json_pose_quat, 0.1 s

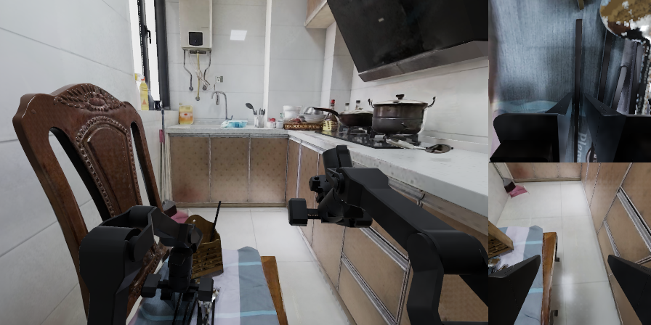R 357 -205 277, 76 0 -65, -2 -100 -2, 86. L 355 184 15, 12 15 -98, 7 -99 -14, 14. Camera -217 -6 555, 98 0 -21, 0 -100 0
{"right": {"position": [0.357, -0.205, 0.277], "rotation": [0.004, -0.908, 0.013, -0.419], "gripper": 0.086}, "left": {"position": [0.355, 0.184, 0.015], "rotation": [0.074, -0.995, -0.032, -0.065], "gripper": 0.014}}

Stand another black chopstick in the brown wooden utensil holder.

{"left": {"position": [0.356, 0.184, 0.009], "rotation": [0.076, -0.994, -0.034, -0.065], "gripper": 0.000}}
